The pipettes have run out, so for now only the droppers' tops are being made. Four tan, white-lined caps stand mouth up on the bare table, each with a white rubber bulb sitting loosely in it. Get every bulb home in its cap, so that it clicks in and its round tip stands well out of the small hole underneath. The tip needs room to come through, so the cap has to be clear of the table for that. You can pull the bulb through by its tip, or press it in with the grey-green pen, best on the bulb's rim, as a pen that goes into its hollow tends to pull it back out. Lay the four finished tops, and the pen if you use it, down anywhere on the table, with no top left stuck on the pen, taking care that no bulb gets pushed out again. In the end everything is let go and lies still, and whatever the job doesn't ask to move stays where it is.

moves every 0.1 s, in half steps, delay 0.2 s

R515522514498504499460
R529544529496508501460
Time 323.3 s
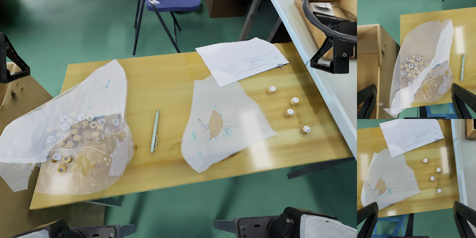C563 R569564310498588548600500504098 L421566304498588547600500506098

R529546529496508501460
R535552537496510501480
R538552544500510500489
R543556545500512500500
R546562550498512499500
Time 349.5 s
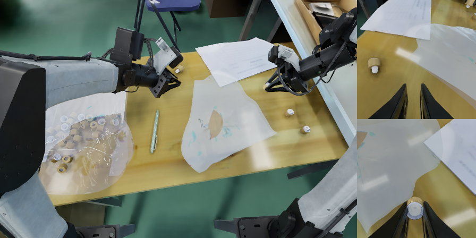C563 R565620336442581507525510596021 L499622342574558534549489414019

R419450469514486525490 L516452459522514479500
R409450460515482527490 L518456443523516477500
R426452469514486523490 L516458457520512481500
R425448471514486525490 L518456457522512481500
R423450470513486527490 L519454455522514479500
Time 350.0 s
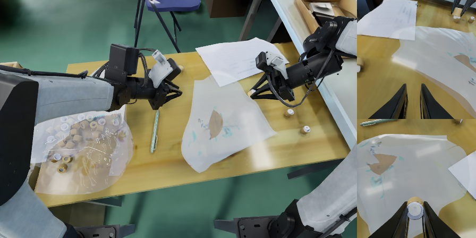C563 R551618328432573501514512598021 L500622333581550531542488410019

R409452460513484528490 L518456443522514479500
R424454468512486524490 L514458456519512483500
R426452469514488525490 L514456456520512481500
R424450468515488527490 L515456454522512479500
R412452457512484530490 L515462440520514479500
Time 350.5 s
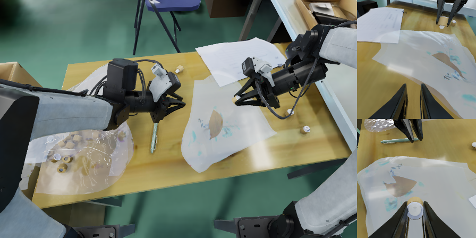C563 R538615321424564496504510599021 L503621324586542528535489407019

R428454467511488526490 L513462454520512481500
R429454470511488526490 L514456458522512481500
R434454469511490526490 L515456461522512479500
R431454466511488526490 L515460454520512481500
R440454471510490524490 L513462460519510483500
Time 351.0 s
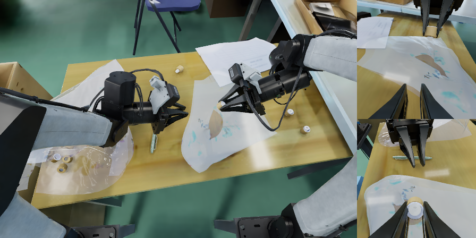C563 R526613314417555491494508600021 L505621315591533524528490405019

R450456480509494521490 L516464471519510483500
R459460482507496519490 L520466479519510484500
R461462483506496516490 L521472483516508486500
R465462484506498516490 L517484482511508489500
R469462485504498514490 L513488483509506490500
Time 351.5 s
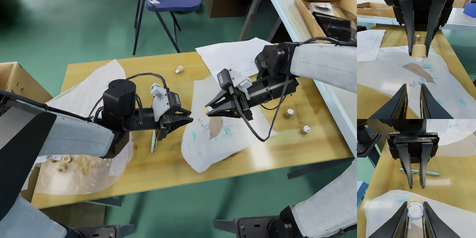C563 R517611310413548486486503599021 L508617310595523520522495403019

R478464488503500513490 L506490485507504491500
R484466491503500511490 L510490488506504493500
R488468492502500509490 L511490491506504493500
R488468490502500509490 L515492492508504494500
R488468490502500509490 L512490495508502494500
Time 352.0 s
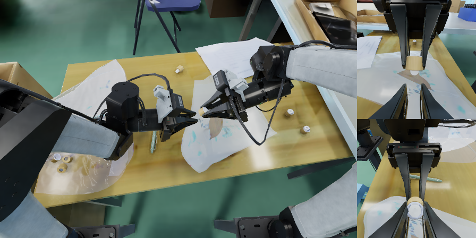C563 R514610309412545486485501599021 L511616308597519517518496402019

R488468490502500509490 L509486498508502494500
R490474493502500507490 L504482499508500494500
R493484494 L502482501510500494500
R497494497 L502484501507500496500
L502488499507500496500
